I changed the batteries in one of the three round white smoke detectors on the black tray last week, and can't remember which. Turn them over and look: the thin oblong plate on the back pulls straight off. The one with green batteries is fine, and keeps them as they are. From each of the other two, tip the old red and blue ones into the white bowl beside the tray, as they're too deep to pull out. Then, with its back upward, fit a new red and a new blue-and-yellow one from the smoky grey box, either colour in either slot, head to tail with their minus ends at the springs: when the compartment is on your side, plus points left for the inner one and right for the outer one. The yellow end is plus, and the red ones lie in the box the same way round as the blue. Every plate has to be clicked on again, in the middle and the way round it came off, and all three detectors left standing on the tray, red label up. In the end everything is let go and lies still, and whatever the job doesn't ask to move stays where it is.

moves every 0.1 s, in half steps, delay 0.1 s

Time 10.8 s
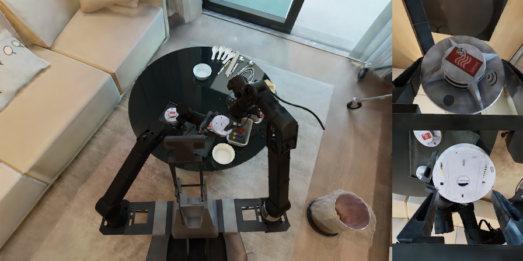C563 R531708363468594507494505400070 L531718361588484456546511588096

R492532507
R493530502
R494520501
R496514499
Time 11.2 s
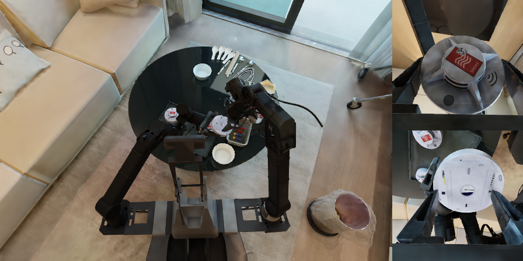C563 R530713364468595506494505400070 L531718361588484456546511588096

R498506499
R498504499
hold
hold
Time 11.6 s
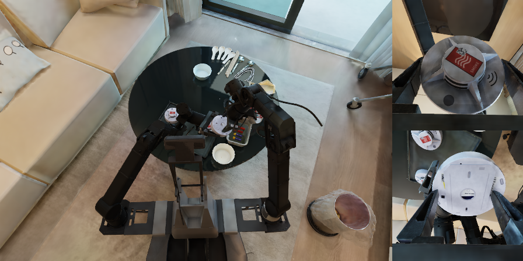C563 R530714364468595506494504400070 L531718361588484456546511588096

R500500500500498497460
R500500500500498497460
R498502499498500499460
R500502500500500500460
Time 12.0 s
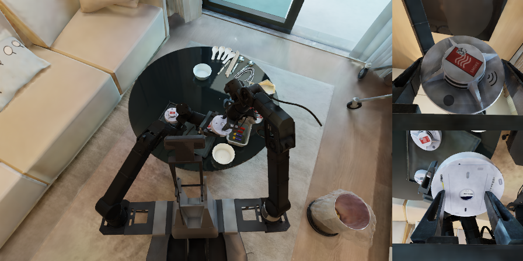C563 R530714364468595505494504400051 L531719362588484456546511588096

R500502500500498500460
R500500500500500500460
R500498500
R500496500
R503488500
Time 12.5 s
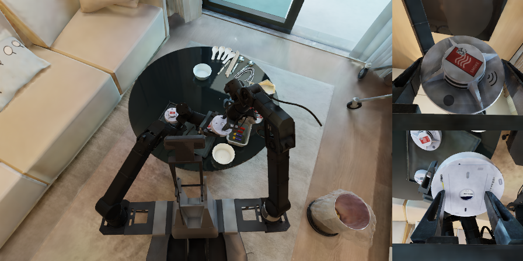C563 R530714364468595505495504400051 L531719362588484456546511588096

R506480499
R508470499
R511462499
R510464500 L500504503
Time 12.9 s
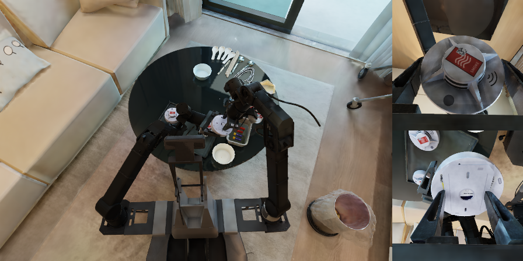C563 R531711363469595503496502400051 L531716361588483456546509588096

R510470503 L499512504
R507478503 L499514504
R504490501
R504496498 L500490497
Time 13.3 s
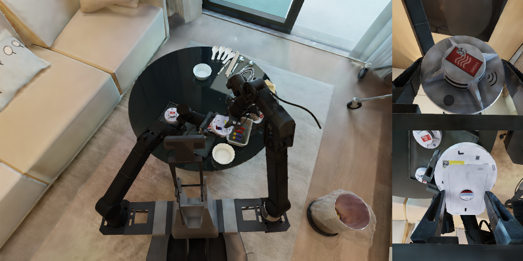C563 R532708363469595505495503400051 L531720361589484456546513588096

R504496498 L501488498
R503496500 L500490500
R503494500 L500496500
R503496500
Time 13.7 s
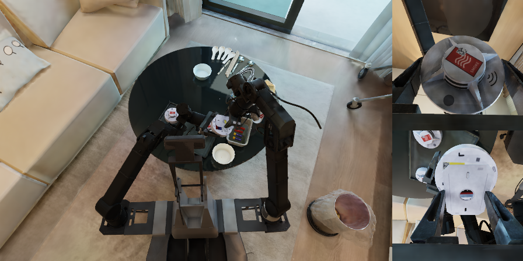C563 R532707363469595505495504400051 L531719362589484456546512588096

hold
hold
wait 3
R517506504 L499504494493500505490
R535510508497502500490 L497510488488500508490
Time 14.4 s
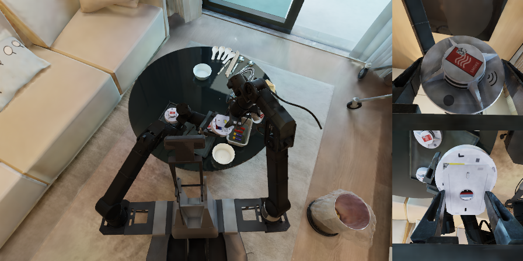C563 R533707363468595505496504400051 L531719361589484456546512588096

R573528515491506498490 L496524473475500516490
R599542520490508497490 L497538462464500522490
R613566522489514491490 L501554457458498527490
R608582522489516488490 L504562457456496529490
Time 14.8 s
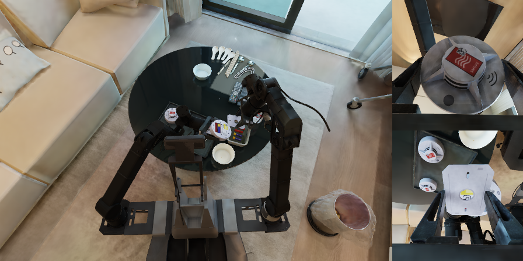C563 R550714367471596502491499400051 L530724356591487460542535584096

R599600518488514486490 L510572462456496529490
R590612518488512483490 L515576466458496527490
R586620515489512481490 L517576473458496527490
R584620516491512483490 L517576475456498529490
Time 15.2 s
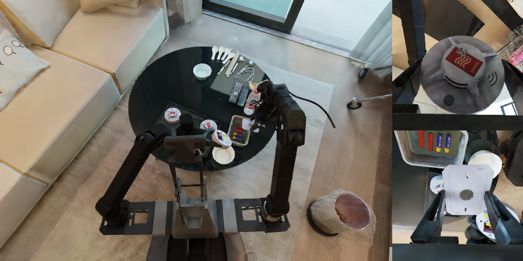C563 R568733371481598499483496402051 L533736350594493466531564571096

R581620514491510485490 L516568480458498530490
R579622517493510487490 L515560481459500529490
R563628520496512486490 L510540485471500520490
R551634523498514486490 L506528489482500513490
